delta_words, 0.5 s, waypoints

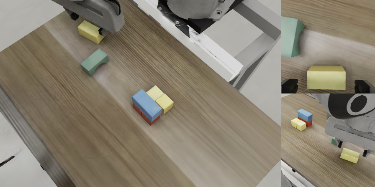R -129 509 444, 0 100 -1, -83 0 56, 77. Camera 558, 0 90 44, 100 1 0

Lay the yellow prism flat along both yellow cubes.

R left 3 down 29 near 1 tipaway 0 open 1
